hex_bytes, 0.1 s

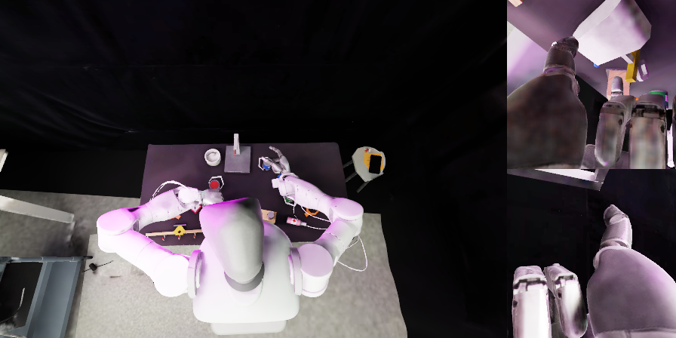R 85 1114 515, -89 1 45, -40 -50 -77, 94, tips -55 -48 194, -56 -163 197, -24 -81 96, -2 -80 90, 17 -88 80. L -146 1192 236, 25 95 -20, 88 -14 45, 64, tips -49 62 189, -51 144 195, -24 86 93, -4 87 86, 15 92 76. Camera 1267, 1 93 36, 100 -2 0

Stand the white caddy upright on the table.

8008008008008008000008008008008008008008008008008008008008008008008087F88818008008004BE800800800800800800800800800800800800800800800
